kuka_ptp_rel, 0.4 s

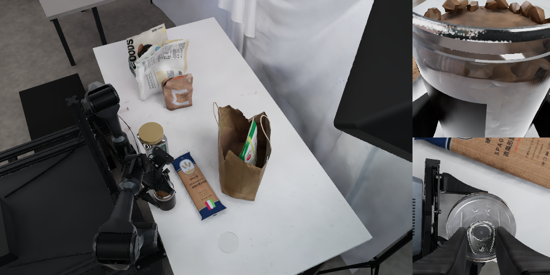R joints 64 55 -36 -13 62 43, 116 -163 165, 28 13 -95, 44 -90 1, 23. L joints -84 127 -43 -15 -57 2, 119 -157 38, 35 -86 -38, -92 -38 1, 74. Camera 23 -745 1217, 24 53 -81, 91 -41 0

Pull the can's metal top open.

R: PTP_REL {A1 0.61, A2 0.02, A3 0.08, A4 -0.55, A5 -0.09, A6 0.96}
R: GRIP(0.0)
L: PTP_REL {A1 -0.12, A2 -0.24, A3 0.05, A4 -0.08, A5 0.39, A6 0.04}
L: GRIP(33.0)
